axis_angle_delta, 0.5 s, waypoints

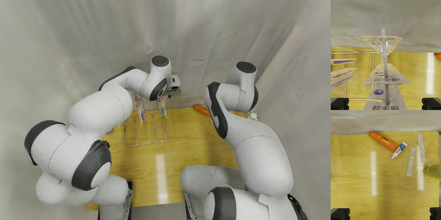R 329 -348 347, -2 0 -100, 3 -100 0, 78. L 431 -45 307, 5 1 -100, 10 -100 0, 74. Camera -91 -42 1126, 48 -2 -88, -5 -100 -1

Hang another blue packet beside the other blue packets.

right position: 0.0 0.0 0.0; rotation: 0.58 -0.25 0.78 0.1
left position: -2.1 0.9 5.0; rotation: 0.21 0.02 -0.98 0.3; gripper: 7.4
